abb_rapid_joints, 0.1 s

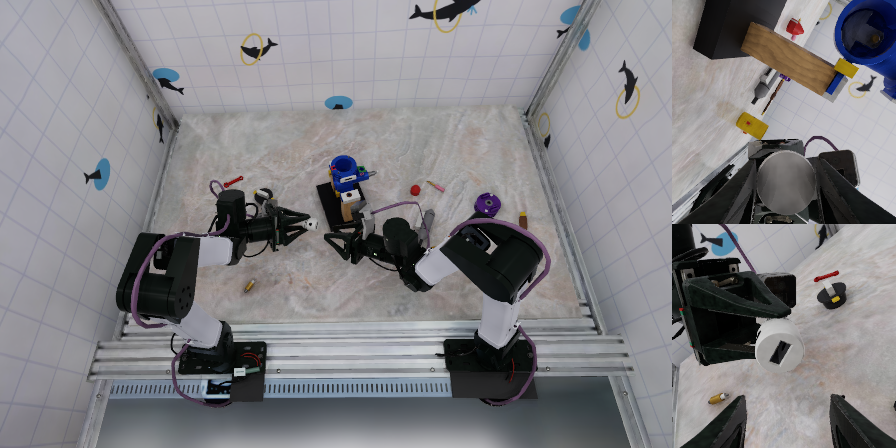R joints 46 106 30 65 -20 28, 270 46 107, 42 89 -18, 74 -44 -51, 44. L joints -9 92 29 30 61 -88, 301 116 110, 29 -92 -27, 50 -9 86, 31. Camera -174 2 945, 49 4 -87, 0 -100 -4
T_ROB_R: MoveAbsJ [46.4,106.2,30.3,65.0,-19.7,27.7], vmax, fine, tool0;
T_ROB_R: g_MoveTo 43.8;
T_ROB_L: MoveAbsJ [-8.6,91.5,28.8,29.6,60.5,-87.7], vmax, fine, tool0;
T_ROB_L: g_MoveTo 31.3;

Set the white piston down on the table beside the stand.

T_ROB_R: MoveAbsJ [46.5,107.7,31.8,65.7,-22.1,28.2], vmax, fine, tool0;
T_ROB_R: g_MoveTo 44.1;
T_ROB_L: MoveAbsJ [-8.2,93.3,26.9,31.5,63.2,-88.9], vmax, fine, tool0;
T_ROB_L: g_MoveTo 24.8;
